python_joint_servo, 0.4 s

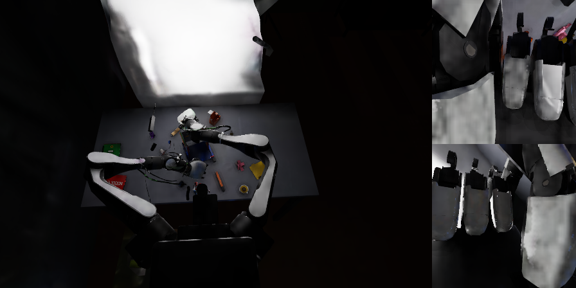R joints -12 -102 82 -67 -41 -1, 512 60 107, -10 24 -97, -93 -35 1, 3, tips 40 87 66, 41 59 73, 24 76 9, 40 74 -4, 55 73 -17. L joints 34 -67 48 153 -18 -20, 337 72 24, 9 35 -93, -15 -92 -36, 0, tips 33 -83 68, 32 -56 70, 19 -71 12, 33 -72 -1, 47 -71 -13. Camera -169 -33 1194, 48 -3 -88, -4 -100 1
right.servo_j([-0.209, -1.777, 1.439, -1.175, -0.719, -0.018])
right.gripper.move(0.003)
right.move_thumb(0.040, 0.087, 0.066)
right.move_index(0.041, 0.059, 0.073)
right.move_middle(0.024, 0.076, 0.009)
right.move_ring(0.040, 0.074, -0.004)
right.move_little(0.055, 0.073, -0.017)
left.servo_j([0.588, -1.176, 0.843, 2.664, -0.319, -0.348])
left.gripper.move(0.000)
left.move_thumb(0.033, -0.083, 0.068)
left.move_index(0.032, -0.056, 0.070)
left.move_middle(0.019, -0.071, 0.012)
left.move_ring(0.033, -0.072, -0.001)
left.move_little(0.047, -0.071, -0.013)

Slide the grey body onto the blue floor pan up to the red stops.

right.servo_j([-0.215, -1.746, 1.369, -1.193, -0.758, 0.008])
right.gripper.move(0.000)
left.servo_j([0.609, -1.179, 0.847, 2.645, -0.343, -0.345])
